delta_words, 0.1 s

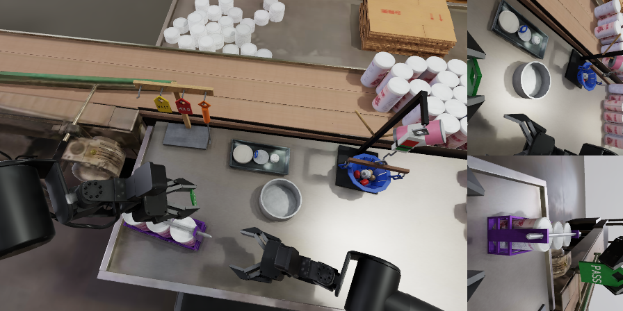R 10 684 64, -88 36 29, 31 -1 95, 78. L -96 555 158, 71 67 20, 21 7 -98, 40. Camera 785, 0 90 43, 100 0 0

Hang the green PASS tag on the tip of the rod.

R right 0 L right 33 down 12 near 48 cw 15 tipleft 1 close 40
